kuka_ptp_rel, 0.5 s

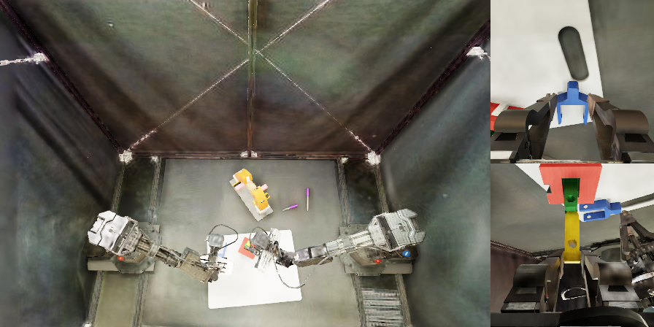R joints 13 3 31 -71 31 95, -6 0 142, 33 72 -61, -91 42 0, 18. L joints -21 8 26 22 60 -113, -56 130 53, 33 -5 -94, 16 99 0, 35. Camera -210 14 1247, 44 1 -90, 1 -100 0

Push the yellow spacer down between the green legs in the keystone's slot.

R: PTP_REL {A1 0.29, A2 1.49, A3 1.46, A4 -4.67, A5 -0.63, A6 5.21}
R: GRIP(6.0)
L: GRIP(35.8)
